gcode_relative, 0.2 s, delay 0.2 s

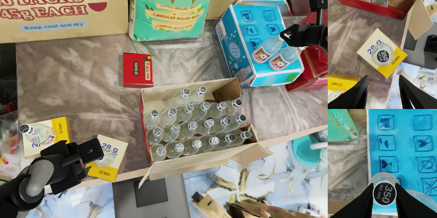R 617 -476 328, 62 2 -78, 2 -100 0, 28. L 302 227 276, 11 -41 -91, -97 -26 0, 40. Camera 275 113 822, 24 -21 -95, -17 -97 17

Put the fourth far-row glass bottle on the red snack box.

T1 G91 G1 X0.9 Y0.0 Z1.7 A0.0 B0.0 C0.0 S41.1
T2 G91 G1 X0.0 Y0.0 Z0.0 A0.0 B0.0 C0.0 S41.1
